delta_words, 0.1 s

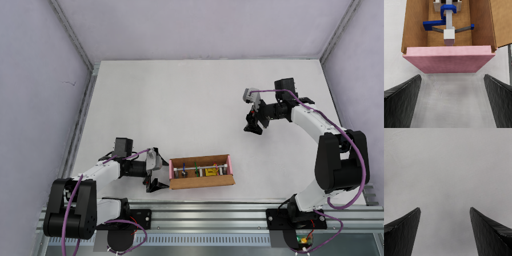R 184 846 511, -73 62 27, 34 0 94, 65. L -131 913 324, 92 39 5, 6 -1 -100, 84. Camera 946, -3 87 50, 100 4 0

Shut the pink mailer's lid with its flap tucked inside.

R right 0 tipaway 0 open 1 L up 2 away 2 tipaway 0 open 1
